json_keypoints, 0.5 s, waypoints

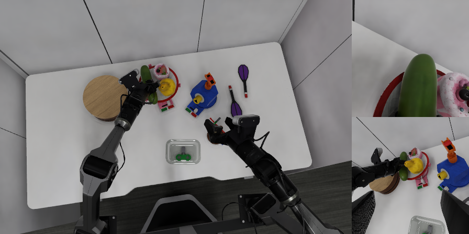R 281 -160 358, 77 39 -51, 11 -86 -50, 74. L 535 59 115, 64 -24 -73, 15 -89 42, 38. Camera 65 2 1257, 27 -3 -96, -13 -99 0
{"right": {"points": [188.0, -206.0, 418.8, 275.5, -118.9, 381.5, 285.6, -200.2, 334.7]}, "left": {"points": [458.9, 88.1, 202.8, 539.6, 33.0, 127.3, 531.0, 85.2, 102.6]}}

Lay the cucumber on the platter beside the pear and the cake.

{"right": {"points": [187.9, -206.0, 418.7, 275.3, -118.4, 381.7, 285.6, -200.8, 334.4]}, "left": {"points": [459.7, 88.4, 200.6, 539.7, 37.3, 123.0, 532.1, 82.6, 101.9]}}
